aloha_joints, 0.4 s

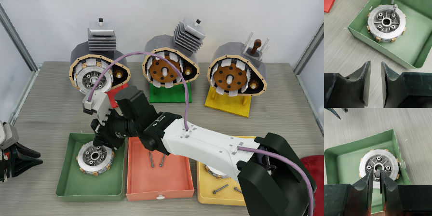R joints 49 122 93 -1 -28 -9, 322 186 135, 13 89 -44, 97 -20 -10, 9. L joints 38 87 57 -68 62 100, 266 344 128, 50 -73 -47, -83 -55 -1, 17. Camera 4 0 709, 60 1 -80, 2 -100 0
[0.658, 1.513, 0.995, -1.185, 1.082, 1.752, 0.19, 0.854, 2.123, 1.621, -0.018, -0.495, -0.164, 0.10]

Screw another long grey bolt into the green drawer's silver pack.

[0.659, 1.505, 0.983, -1.216, 1.105, 1.782, 0.19, 1.006, 2.287, 1.956, -0.286, -0.033, 0.027, 0.00]
